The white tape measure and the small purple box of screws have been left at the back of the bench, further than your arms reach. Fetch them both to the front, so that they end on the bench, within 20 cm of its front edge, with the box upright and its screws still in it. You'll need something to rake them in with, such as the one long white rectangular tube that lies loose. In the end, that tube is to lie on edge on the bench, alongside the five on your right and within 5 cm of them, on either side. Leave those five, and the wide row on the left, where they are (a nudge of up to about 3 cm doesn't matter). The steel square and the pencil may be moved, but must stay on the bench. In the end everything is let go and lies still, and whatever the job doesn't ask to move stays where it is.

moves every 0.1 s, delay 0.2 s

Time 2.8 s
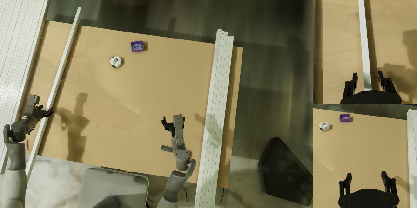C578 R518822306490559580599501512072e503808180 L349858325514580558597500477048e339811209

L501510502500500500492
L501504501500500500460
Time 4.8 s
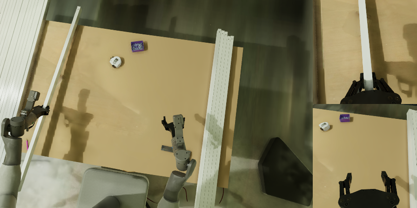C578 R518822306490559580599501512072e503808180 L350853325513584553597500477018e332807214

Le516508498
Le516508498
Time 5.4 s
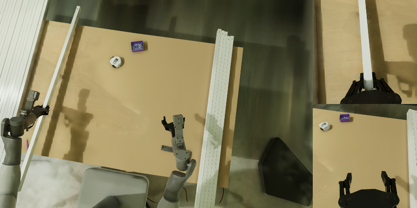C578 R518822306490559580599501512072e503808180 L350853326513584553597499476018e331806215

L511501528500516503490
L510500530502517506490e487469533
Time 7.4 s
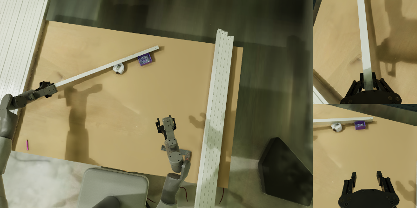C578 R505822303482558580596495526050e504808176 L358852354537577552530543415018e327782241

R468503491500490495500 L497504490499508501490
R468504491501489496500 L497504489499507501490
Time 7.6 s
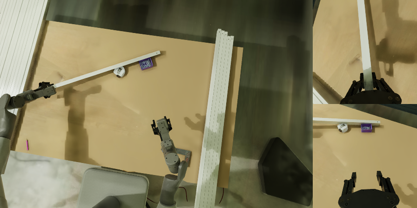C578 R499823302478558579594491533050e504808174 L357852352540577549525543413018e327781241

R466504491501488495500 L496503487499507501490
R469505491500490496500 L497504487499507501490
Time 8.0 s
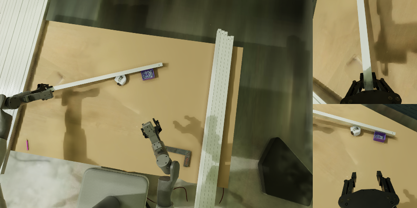C578 R486824299470558575587485546050e506807172 L356851349544577546516543411018e324780240

R468506491501490496500 L498505484499507501490
R469506491500490496500 L498506482499507501490
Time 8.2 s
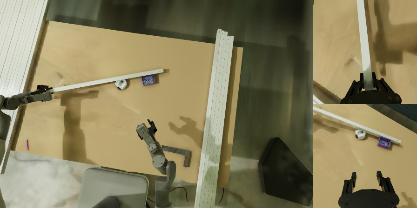C578 R481824298467558574584483551050e506807172 L356851347546578544512543411018e323780239

R466506490501489495500 L499505480499507501490
R468504492502489496500 L499505481499506501490
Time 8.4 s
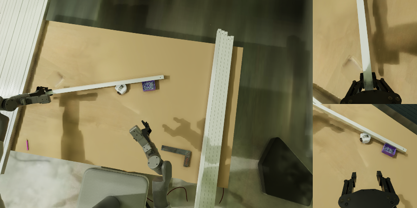C578 R475826296464559572580480556050e506807171 L355851344547578542508543410018e322780238

R468505492501489496500 L499506480499506501490
R467505492501489495500 L499506477498506501490
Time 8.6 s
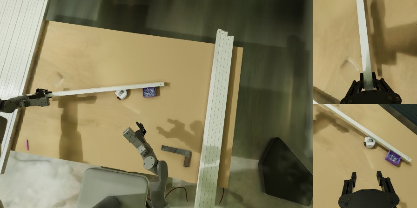C578 R466827294459560569573477564050e507807171 L355851340549578539503544410018e319780236

R468504492502490496500 L499505478498505501490
R468505492502490496500 L499504477499505501490
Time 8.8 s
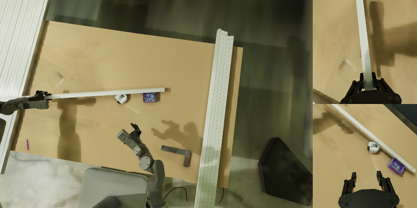C578 R462828293457561567569474567050e507806172 L355852338550578538500543410018e317779234

R466507492501489496500 L500504475499506501490
R468506492501489496500 L500504477499505501490
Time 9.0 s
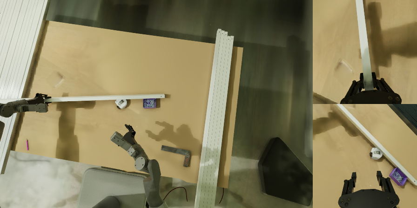C578 R454830291454561564562471573050e508806174 L355852333551578535496543410018e314779231

R469506492501490496500 L501504475499504501490
R466508492501489496500 L501503472499504501490
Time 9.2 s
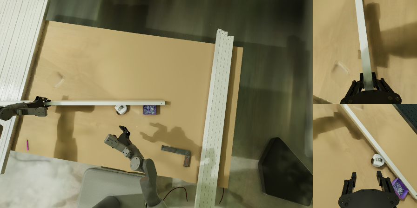C578 R449831289451562561557469576050e508806175 L355852329552579533493543410018e312779229

R467507492501489496500 L501503472499504501490
R468507492501490496500 L502503470500503500490
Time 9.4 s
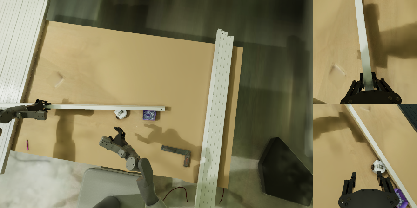C578 R443832288449563558550467580050e507806177 L355852324553579532491543410018e309778226

R466508492502489496500 L504503467500503500490
R467508492502489497500 L504504467499503501490e487495479
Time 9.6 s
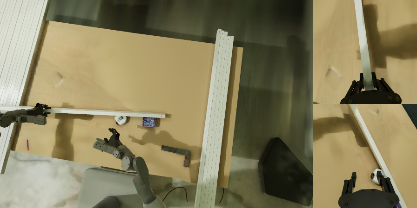C578 R436834286447565555543465583050e507806179 L356852319553579531488543410019e306776222

R470509492501490496500 L507504466e487493479
R469509493501490496500 L509503464
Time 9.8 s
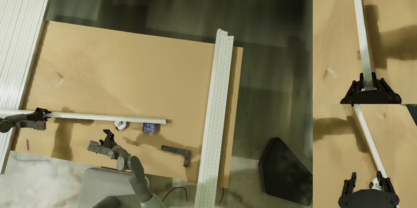C578 R428836284444565551534462586050e505806182 L357852311554579529486543411019e302774217

R469508493501490497500 L509503464
R480505495501494498500 L506503474
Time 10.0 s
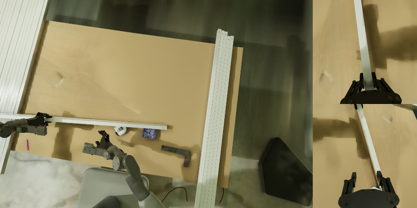C578 R424838283443567548529461588050e504806184 L358853307554579530486543411019e299773214

R484505496501495498500 L506503480
R484505496501495498500 L507503482
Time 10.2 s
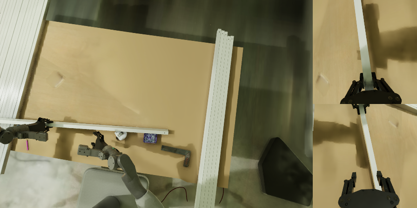C578 R418839282442567545523460589050e502806187 L360853300554579529485543411019e297770211

R484504496500495498500 L507503482
R487504497500496498500 L506503484
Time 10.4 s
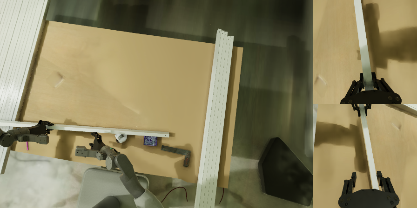C578 R414841281441568543518459589050e501806189 L361853297554579530486543411019e296767209

R490503498501496499500 L505503486
R492502498500497499500 L504504488
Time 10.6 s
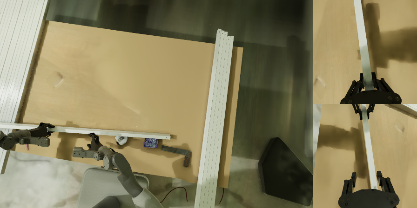C578 R412841280441569542516459590050e500806190 L362853295554579530486543411019e295766208

R493502499500498499500 L503504488
R492501499501498499500 L503504489
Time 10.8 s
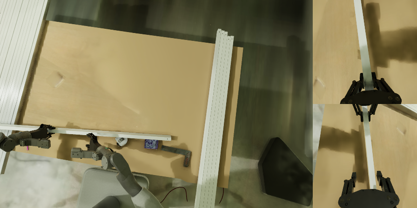C578 R411842280440569541513459590050e500806191 L363852293554579530486543411019e294765207

R493502498500498499500 L503505489
R493502498500497499500 L503505489
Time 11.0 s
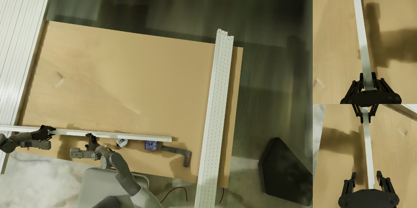C578 R409842280440570540512458590050e499806191 L364852291554579530486543411019e294765207

R496501499 L501505491
R498500500 L500504494
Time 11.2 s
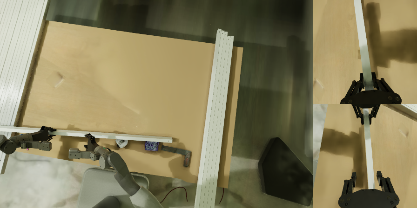C578 R408843279440570539510458590050e499806192 L365852290554579530486544411019e294764207

L499504495
L499504495
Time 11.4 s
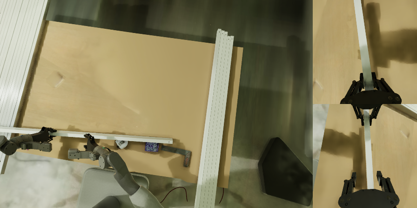C578 R408843279440570538509458590050e498806193 L365852289554579530486543411019e294763206

L499504496
L499504496
L499504497
L500503497
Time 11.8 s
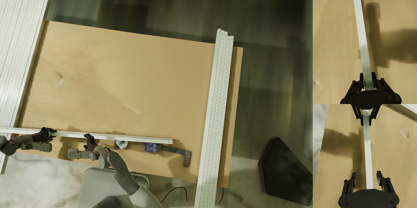C578 R407843279440570538509458590050e498806193 L365853289554579530486543411019e294763206

L500502499
hold
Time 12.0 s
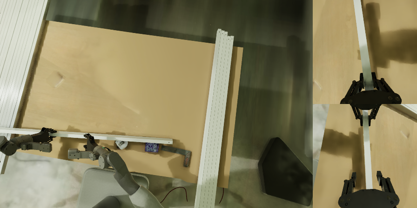C578 R407843279440570538509458590050e498806193 L365853289554579529485543411019e294763206

hold
hold
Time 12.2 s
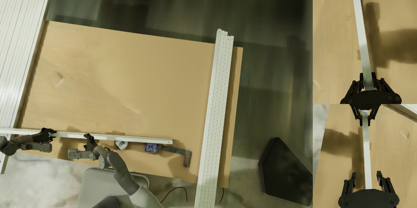C578 R407843279440570538509458590050e498806193 L365853288554579529485542411019e294764206

hold
R500509506
R500517511
R500518512
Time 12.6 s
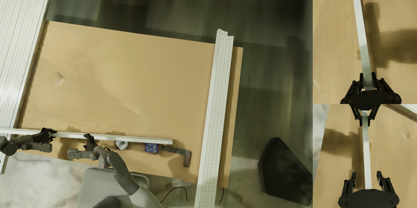C578 R407844279440570538509458590050e498806193 L365854288554579529485542411019e294764206

R500512508
R500510506500501500494
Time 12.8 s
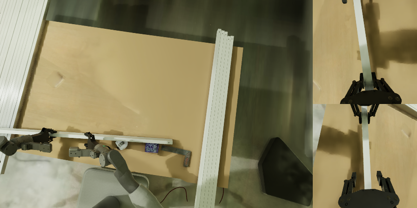C578 R407848282440570538508458590050e497806194 L365854288554579529485542411019e294764206

R500509505500501500494
R500508504
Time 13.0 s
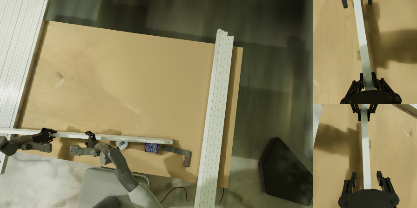C578 R407850283440570538509458590049e496807194 L365854288554579529485542411019e294764206

R500507504
R500507504
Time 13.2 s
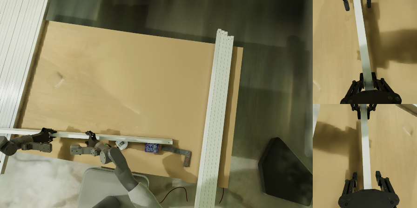C578 R407851284440571538509458590045e495807195 L365854288554579529485542411019e294764206

R500504503
R500503503500500501492
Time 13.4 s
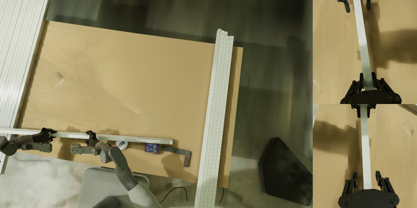C578 R407853285440571538509458590045e495807195 L365854288554579529485542411019e294764206

R500504504501500501492
R501504503500500500495
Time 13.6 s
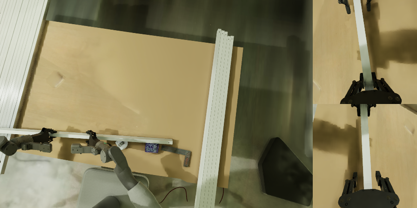C578 R407854285440570538509458590042e494807195 L365854288554579529485542411019e294764206

R500502501500500500461
R500500501500501500462
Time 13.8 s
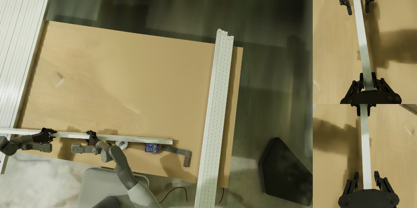C578 R407855286440570538509458590038e494807195 L365854288554579529485542411019e294764206

R500500500500501500475
R500500501500500500482
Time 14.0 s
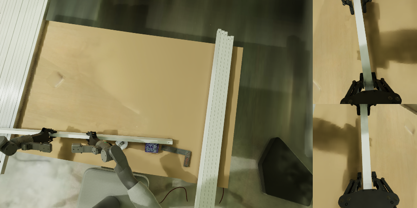C578 R407855286440570538509458590022e494807195 L365854288554579529485542411019e294764206

R500500501500500500482
R500500500500500500482
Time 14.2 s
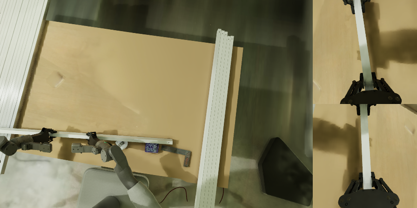C578 R407855286440570538509458590018e494807195 L365854288554579529485542411019e294764206

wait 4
L500500499500499500514
L500500499500499500514
L500499500500500500511
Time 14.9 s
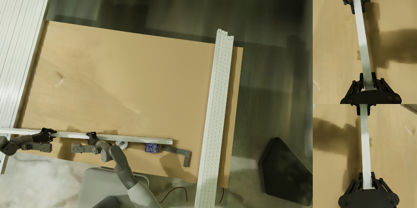C578 R407855286440570538509458590018e494807195 L365854288553579529485542411019e294764206

L498500501
L498500501
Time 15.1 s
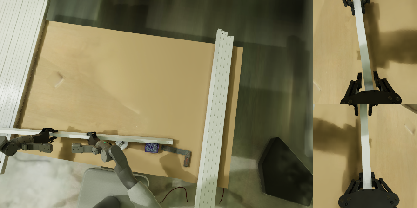C578 R407855286440570538509458590018e494807195 L365853288554579529485542411030e294764206

hold
hold
